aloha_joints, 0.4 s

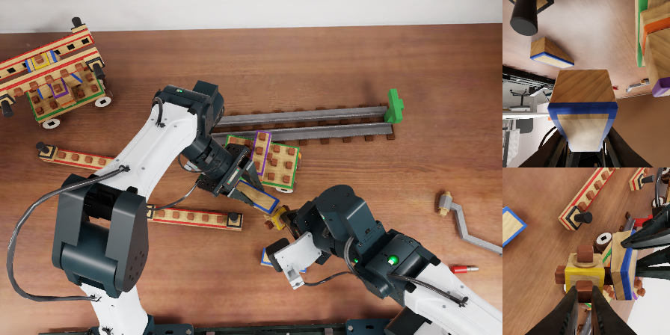R joints 40 58 33 -21 -9 -87, 208 -39 150, 42 56 -72, 60 42 68, 13. L joints -20 112 84 -76 46 -67, 259 26 149, -40 -63 -67, 81 -58 6, 31. Camera 31 29 898, 35 0 -94, -3 -100 -1
[-0.349, 1.957, 1.470, -1.322, 0.804, -1.164, 0.33, 0.702, 1.021, 0.577, -0.372, -0.152, -1.512, 0.13]

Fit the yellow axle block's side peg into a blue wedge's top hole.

[-0.351, 1.955, 1.466, -1.318, 0.790, -1.170, 0.00, 0.698, 1.021, 0.578, -0.365, -0.167, -1.545, 0.00]
